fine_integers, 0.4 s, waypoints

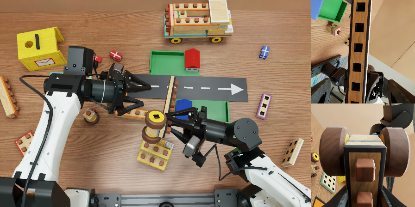R 206 2 256, 24 97 8, 44 -18 88, 31. L 279 66 252, 4 -92 -40, 43 -34 83, 62. Camera 18 44 908, 34 -2 -94, -3 -100 1
20555,223,25585,-7128,-18855,-21690,3100,27910,6627,25151,19337,4702,-2488,6207

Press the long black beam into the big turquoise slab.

21104,-148,25650,-7384,-18754,-21937,1772,25538,5309,25517,17996,4088,-3453,6180
